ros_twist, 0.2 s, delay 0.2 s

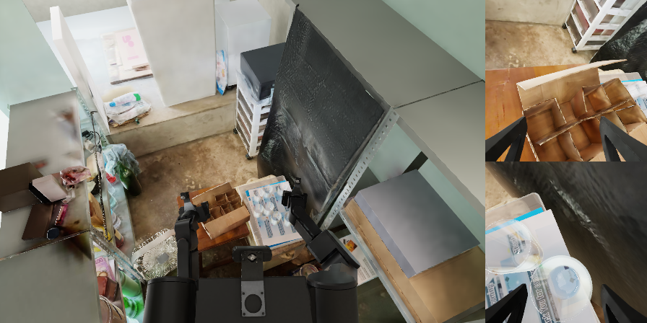R 536 -246 -11, 62 -11 -77, -18 -98 0, 65. L 426 184 144, 79 -20 -59, 2 -94 34, 66. Camera -110 39 1289, 55 -3 -84, -3 -100 2

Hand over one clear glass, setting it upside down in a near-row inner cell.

right_twist: {linear: {x: 0.000, y: -0.001, z: 0.005}, angular: {x: 0.00, y: 0.00, z: 0.00}}
right_gripper: {position: 0.039}
left_twist: {linear: {x: 0.003, y: -0.022, z: 0.016}, angular: {x: -0.46, y: -0.05, z: 0.07}}
left_gripper: {position: 0.066}
